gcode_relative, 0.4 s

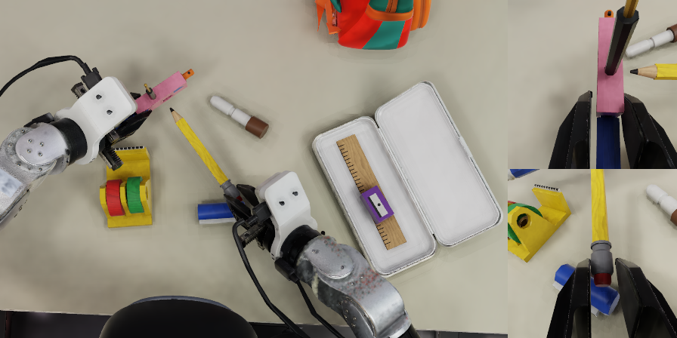R 276 -7 43, 61 69 -38, 66 -71 -24, 15. L 373 118 81, 61 -56 -56, -76 -62 -20, 17. Camera 60 -42 913, 28 2 -96, 6 -100 0

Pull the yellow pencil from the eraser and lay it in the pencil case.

T1 G91 G1 X-20.3 Y-52.7 Z4.4 A-1.8 B2.2 C-3.9 S0.0
T2 G91 G1 X-23.3 Y-4.6 Z12.1 A9.1 B-8.1 C-13.9 S0.0
